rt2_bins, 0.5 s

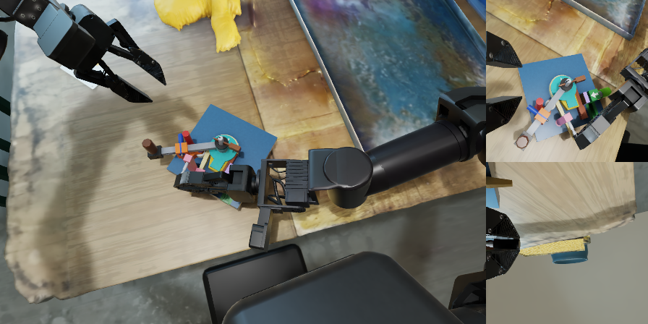R 339 131 145, 33 91 -24, 18 19 97, 13. L 498 133 274, -13 -45 -88, -50 80 -33, 37. Camera 170 38 709, 31 -8 -95, -25 -97 0

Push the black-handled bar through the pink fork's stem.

0 131 126 128 128 128 128 255 128 128 128 128 128 128 163
